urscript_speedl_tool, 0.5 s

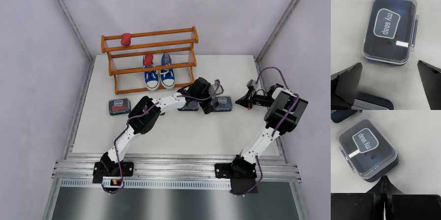R 401 908 533, -79 41 45, 54 14 83, 0. L 250 907 524, 82 54 21, 25 0 -97, 94. Camera 960, -1 88 47, 100 1 0

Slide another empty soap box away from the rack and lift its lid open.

speedl(in_tool([-0.010, 0.004, 0.009, 0.00, 0.00, -0.01]), a=5) # right
rq_move(255) # right
speedl(in_tool([-0.004, -0.006, 0.004, -0.03, -0.02, 0.01]), a=5) # left
rq_move(0) # left
